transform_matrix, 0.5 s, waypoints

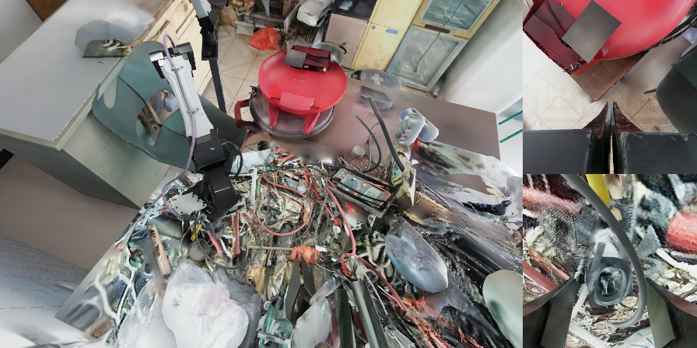R 47 -562 80, -30 -31 -90, -72 69 0, 71. L 265 141 246, 38 -71 -59, -92 -36 -16, 0. Camera 171 -829 810, 3 45 -89, 100 -7 0
right matrix: -0.626 -0.721 -0.296 0.047 -0.650 0.693 -0.312 -0.562 0.430 -0.003 -0.903 0.080; gripper: 0.071
left matrix: 0.099 -0.919 0.382 0.265 -0.601 -0.361 -0.713 0.141 0.793 -0.159 -0.589 0.246; gripper: 0.000

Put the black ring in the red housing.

right matrix: -0.625 -0.722 -0.297 0.049 -0.655 0.692 -0.303 -0.564 0.424 0.005 -0.906 0.081; gripper: 0.001
left matrix: 0.099 -0.918 0.383 0.265 -0.602 -0.362 -0.712 0.141 0.793 -0.160 -0.588 0.246
